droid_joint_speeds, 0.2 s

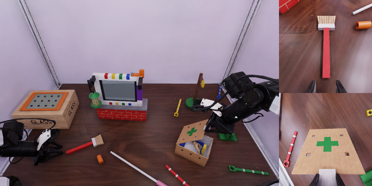R joints 19 69 62 -63 -18 -38, 225 -268 178, 21 39 -89, 87 -49 -1, 24. L joints 20 75 23 -30 50 79, 208 338 42, 35 -69 -63, -89 -45 0, 30. Camera -158 -20 663, 77 2 -64, 2 -100 -1

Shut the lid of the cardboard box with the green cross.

[-0.01, 0.00, 0.00, -0.01, -0.01, 0.02, 0.76, 0.00, 0.00, 0.00, 0.00, 0.00, 0.00, 0.68]
